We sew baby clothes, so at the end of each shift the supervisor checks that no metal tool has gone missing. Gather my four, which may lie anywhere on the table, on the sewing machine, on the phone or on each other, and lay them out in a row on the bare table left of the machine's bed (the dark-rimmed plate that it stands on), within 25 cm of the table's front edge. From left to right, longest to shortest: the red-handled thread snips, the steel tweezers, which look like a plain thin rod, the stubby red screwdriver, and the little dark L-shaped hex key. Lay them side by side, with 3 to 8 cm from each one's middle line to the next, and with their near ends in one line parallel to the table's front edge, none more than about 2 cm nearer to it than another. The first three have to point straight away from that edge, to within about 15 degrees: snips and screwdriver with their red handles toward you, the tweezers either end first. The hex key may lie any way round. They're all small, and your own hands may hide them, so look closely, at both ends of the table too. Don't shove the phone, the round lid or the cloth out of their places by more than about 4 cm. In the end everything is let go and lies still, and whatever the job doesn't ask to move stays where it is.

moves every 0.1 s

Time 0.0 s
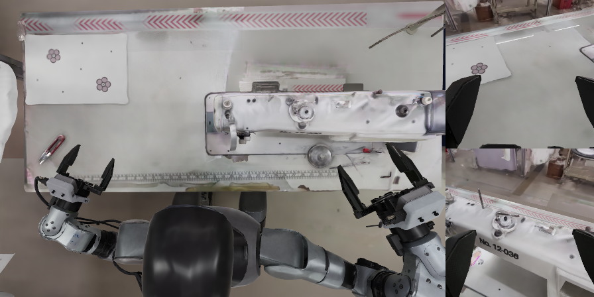C592 R554613247460529587591503541082e566628183 L419656247536528589592502462082e433666184

L495503502497500502500
L490506503493500503500
L490507503493500503500
L489509503492499503500e485485490
L487510504491499504500e484482489
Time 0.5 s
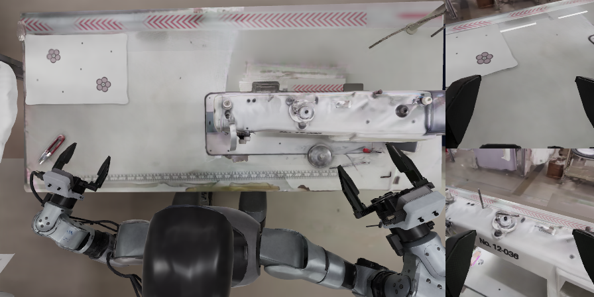C592 R554613247460529587591503541082e566628183 L415659248534539586592503462082e429662183

L488508505490500504500
L488507506492500504500
L487509505491499504500
L485511504489499505500
L485511504488499506500e483482501
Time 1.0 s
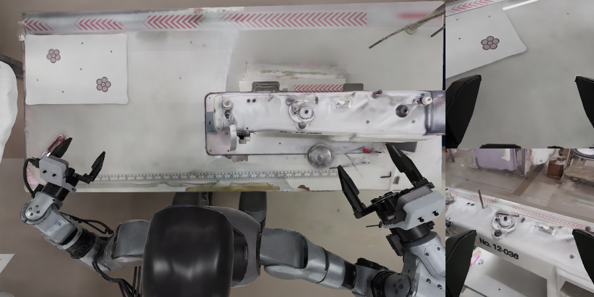C592 R554613247460529587591503541082e566628183 L410663251531553579592504460082e421656183

L486510503490499505500e486483501
L488509504491500505494
L488508505491501506494
L486510505489501507500
L487509503491499506500
